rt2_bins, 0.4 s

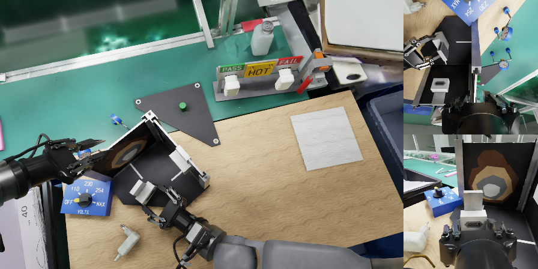R 377 274 39, 31 85 -42, 94 -34 1, 57. L 450 361 207, 59 -41 -70, 57 82 0, 27. Camera 363 114 768, 28 7 -96, 23 -97 0

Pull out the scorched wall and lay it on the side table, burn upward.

0 126 122 131 128 128 128 41 145 114 107 129 130 130 179
